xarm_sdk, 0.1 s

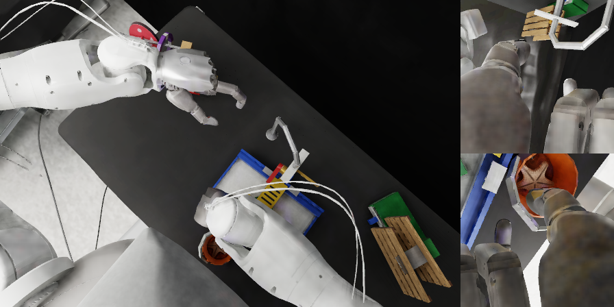R 247 45 120, 1 -37 -93, -6 -93 37, 29, tips -43 -80 195, -39 -116 195, -19 -80 96, 0 -82 92, 20 -87 81. L 427 197 312, 6 -67 -74, 92 -26 31, 50, tips -48 71 199, -46 131 200, -17 78 100, 1 80 93, 21 83 84. Camera 261 25 998, 15 14 -98, 68 -73 0
right.set_servo_cartesian([246.7, 45.4, 119.5, 158.5, -1.8, -2.9])
right.set_gripper_position(259)
right.move_thumb(-42.8, -80.3, 195.5)
right.move_index(-38.8, -115.8, 195.1)
right.move_middle(-19.2, -79.7, 96.3)
right.move_ring(0.2, -82.2, 92.5)
right.move_little(20.1, -87.4, 80.9)
left.set_servo_cartesian([427.5, 197.1, 312.2, 157.4, 37.1, 60.2])
left.set_gripper_position(447)
left.move_thumb(-48.1, 71.4, 199.0)
left.move_index(-46.1, 130.9, 199.6)
left.move_middle(-16.7, 78.4, 100.4)
left.move_ring(1.1, 79.9, 92.8)
left.move_little(20.8, 82.6, 84.4)

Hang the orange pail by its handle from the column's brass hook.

right.set_servo_cartesian([244.5, 47.2, 118.6, 158.0, -2.2, -1.9])
right.set_gripper_position(251)
right.move_index(-38.6, -115.3, 195.0)
right.move_little(20.0, -87.5, 80.8)
left.set_servo_cartesian([427.5, 197.1, 312.4, 157.4, 37.0, 60.1])
left.set_gripper_position(462)
left.move_thumb(-48.1, 71.5, 199.0)
left.move_index(-45.8, 130.2, 199.5)
left.move_ring(1.2, 79.7, 92.9)
